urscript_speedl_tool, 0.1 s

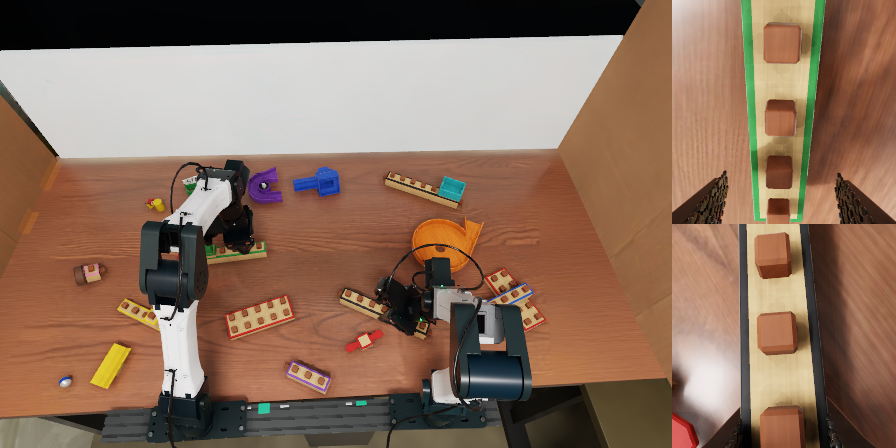R 122 945 379, -59 78 23, 42 5 91, 32. L -236 903 557, 2 100 2, -15 -2 99, 54. Camera 964, 0 83 56, 100 0 0

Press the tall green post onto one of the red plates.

speedl(in_tool([0.000, 0.000, 0.000, 0.00, 0.00, 0.00]), a=5) # right
rq_move(255) # right
speedl(in_tool([0.003, 0.001, 0.069, 0.00, 0.00, 0.00]), a=5) # left
rq_move(120) # left
